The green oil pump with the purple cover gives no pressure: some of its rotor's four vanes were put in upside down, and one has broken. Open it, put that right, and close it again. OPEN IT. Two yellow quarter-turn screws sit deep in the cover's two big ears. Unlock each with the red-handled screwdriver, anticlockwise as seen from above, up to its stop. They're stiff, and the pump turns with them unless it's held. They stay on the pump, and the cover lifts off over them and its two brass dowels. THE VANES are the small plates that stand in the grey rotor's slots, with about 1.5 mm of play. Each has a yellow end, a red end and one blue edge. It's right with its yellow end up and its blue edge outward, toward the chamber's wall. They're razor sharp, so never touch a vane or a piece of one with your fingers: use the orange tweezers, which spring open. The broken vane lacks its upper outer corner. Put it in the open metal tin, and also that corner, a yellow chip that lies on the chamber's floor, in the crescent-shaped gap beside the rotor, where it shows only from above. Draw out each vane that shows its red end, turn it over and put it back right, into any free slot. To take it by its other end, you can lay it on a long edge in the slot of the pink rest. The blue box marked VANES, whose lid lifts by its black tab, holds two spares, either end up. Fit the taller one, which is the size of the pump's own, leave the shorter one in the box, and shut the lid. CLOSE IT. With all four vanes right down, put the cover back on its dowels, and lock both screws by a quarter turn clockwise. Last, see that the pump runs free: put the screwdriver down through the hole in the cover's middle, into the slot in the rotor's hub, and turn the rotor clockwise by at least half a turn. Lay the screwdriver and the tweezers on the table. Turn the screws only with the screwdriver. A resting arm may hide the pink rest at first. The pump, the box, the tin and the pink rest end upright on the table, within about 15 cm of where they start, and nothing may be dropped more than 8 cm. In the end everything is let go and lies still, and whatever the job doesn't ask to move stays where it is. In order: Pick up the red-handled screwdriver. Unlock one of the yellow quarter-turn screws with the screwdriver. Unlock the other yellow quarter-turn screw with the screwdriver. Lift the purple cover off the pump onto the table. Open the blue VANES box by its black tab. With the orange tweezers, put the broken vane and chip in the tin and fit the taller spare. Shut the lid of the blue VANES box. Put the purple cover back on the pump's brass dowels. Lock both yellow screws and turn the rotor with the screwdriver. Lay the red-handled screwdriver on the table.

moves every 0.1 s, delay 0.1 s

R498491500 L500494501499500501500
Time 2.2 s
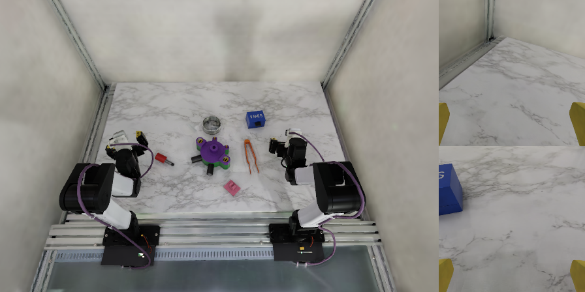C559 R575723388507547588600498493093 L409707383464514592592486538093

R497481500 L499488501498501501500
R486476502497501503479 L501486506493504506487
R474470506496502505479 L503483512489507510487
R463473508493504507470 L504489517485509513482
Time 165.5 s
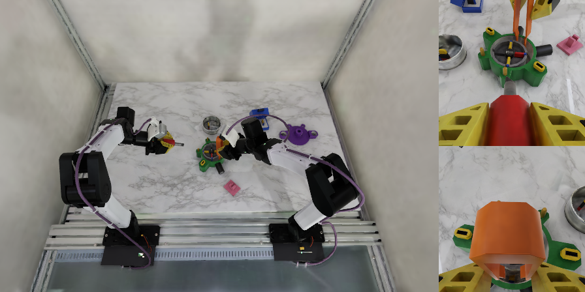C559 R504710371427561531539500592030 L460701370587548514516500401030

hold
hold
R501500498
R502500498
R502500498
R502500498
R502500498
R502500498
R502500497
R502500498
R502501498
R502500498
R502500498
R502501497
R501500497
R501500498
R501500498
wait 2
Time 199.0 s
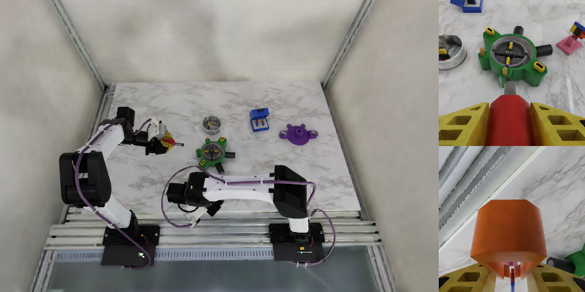C559 R498717318518595524427497569023 L460701370587548514516500401030

R501504501500500498490
R502507501500500497490
R502508501500500496490
R502510501500500495490
R502513501499500494490
R503515500499500494490
R503517500499500493490
R503518501499500492490
R503519501499500492490
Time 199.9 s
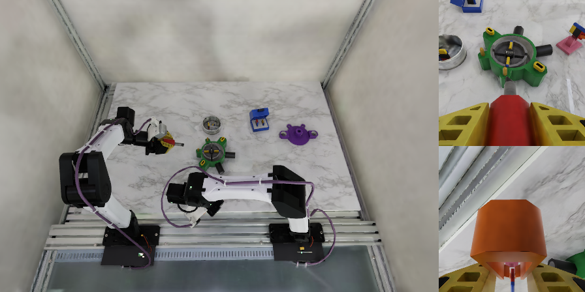C559 R499718318520595523427499569023 L460701370587548514516500401030

R503516501500500493490
R502512501500500494490
R502509501500500495490
R502509500500500495490
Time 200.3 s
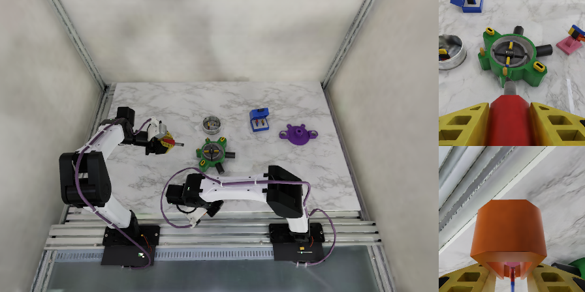C559 R499720318522595523427500569023 L460701370587548514516500401030

R502509500500500495490
R502509500500500495490
R501508500500500496490
R501503500
hold
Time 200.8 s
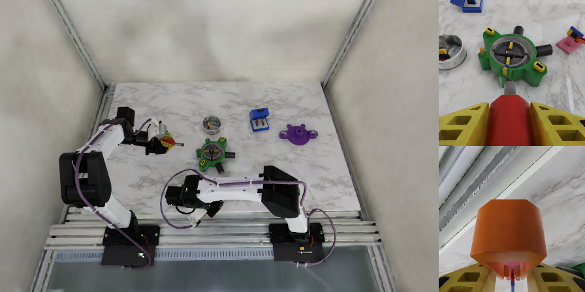C559 R499722318526594523427503569023 L460701370587548514516500401030

hold
hold
hold
hold
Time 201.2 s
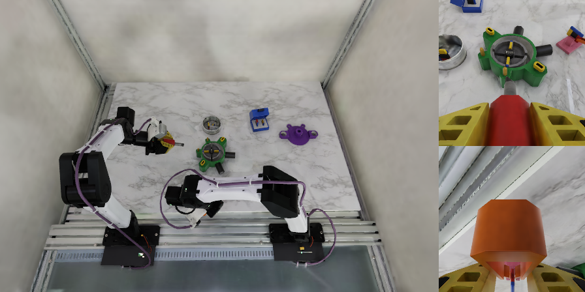C559 R499722318526594523427503569023 L460701370587548514516500401030

hold
R500500500500500501514
R500500500500500501506
hold
R500500500500500500495
hold
